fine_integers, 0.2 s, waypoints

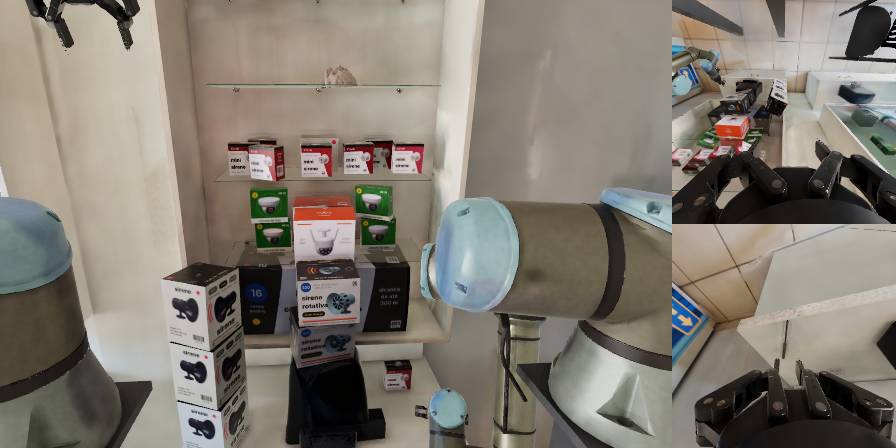R 545 -317 46, 68 -21 -70, 30 95 1, 28. L 375 362 961, 47 -1 -88, -1 100 -2, 87. Camera -329 33 856, 96 -7 -27, -7 -100 0
54494,-31701,4558,3551,23234,-1421,2848,37474,36215,96104,-175,26556,-223,8702

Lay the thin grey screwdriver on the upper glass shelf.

54072,-32157,4627,3810,23280,-1465,2846,37474,36215,96107,-174,26555,-224,8705
